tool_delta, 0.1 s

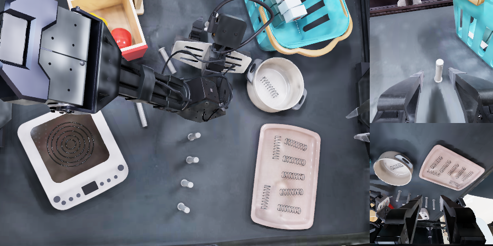R 440 540 60, -44 88 -15, 32 0 -95, 32. L 207 666 280, 13 43 89, 99 1 -15, 34. Camera 715, 22 97 10, 98 -22 0

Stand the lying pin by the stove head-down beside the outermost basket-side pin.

R500500500 L529503472497499507501
